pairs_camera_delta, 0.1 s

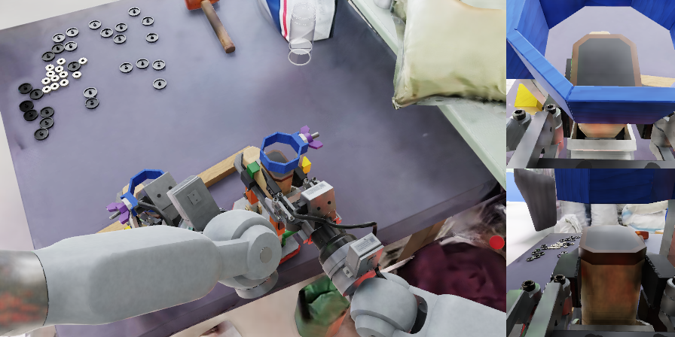R 39 0 915, -53 -71 46, 85 -41 33, 42. L -168 67 887, -52 -12 85, 74 -55 38, 42. Camera 1030, 0 -55 -84

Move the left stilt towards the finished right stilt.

R: position x=+0 y=-12 z=-18 rotation rx=-0.1 ry=+0.1 rz=-0.1 grip=-22 | L: position x=-7 y=-5 z=+4 rotation rx=+0.1 ry=+0.0 rz=-0.1 grip=-23
